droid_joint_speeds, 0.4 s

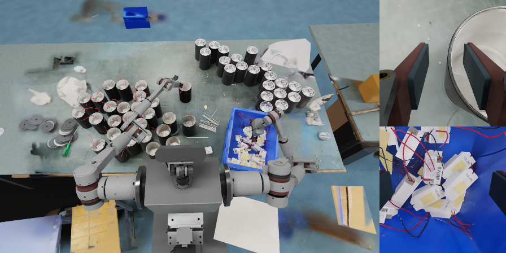R joints 131 -48 -103 -118 55 125 -56, 393 -414 196, 27 -2 -96, 96 -2 27, 78. L joints -142 -104 131 -40 -21 50 -5, 837 30 146, 54 -35 -77, -54 -84 1, 32. Camera -192 -24 1414, 47 -1 -88, -3 -100 -1

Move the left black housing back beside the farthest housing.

[0.00, 0.00, 0.00, 0.00, 0.00, 0.00, 0.00, 0.01, -0.02, 0.10, 0.00, -0.45, 0.00, 0.40, -0.11, 0.57]
